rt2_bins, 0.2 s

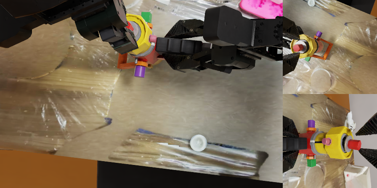R 302 -44 70, 7 86 -51, 100 -10 -2, 26. L 309 -1 201, -1 1 -100, 94 34 -1, 32. Camera 146 -210 901, 8 25 -96, 2 -97 -25

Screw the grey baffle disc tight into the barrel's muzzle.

0 128 128 128 128 128 128 255 127 127 128 130 128 185 169
